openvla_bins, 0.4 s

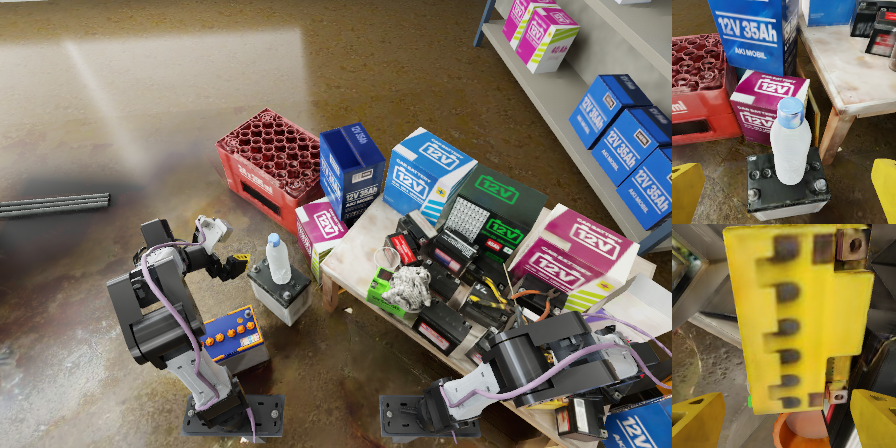R 481 362 836, 3 57 82, 100 0 -4, 68. L -253 54 944, 65 -23 73, 68 60 -42, 93. Camera 989, 2 -57 -82

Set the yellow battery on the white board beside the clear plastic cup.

128 128 128 128 128 128 182 128 128 128 128 128 128 255
